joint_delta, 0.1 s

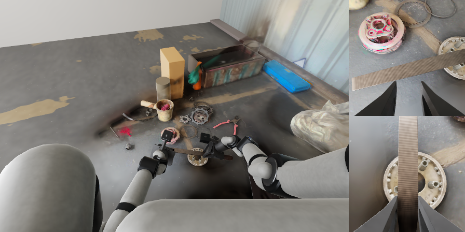R joints -14 -6 19 -42 -68 -21 -62, 527 -94 64, 9 58 -81, 99 -17 -1, 23. L joints 15 12 -15 -94 -5 27 -11, 521 84 103, 68 -31 -67, -41 -91 0, 29. Torso joints 87. Base. Camera 63 61 806, 70 0 -71, 0 -100 0

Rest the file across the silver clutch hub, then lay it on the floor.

R500500500500500500500477 L500500500500500500500502 B497509500
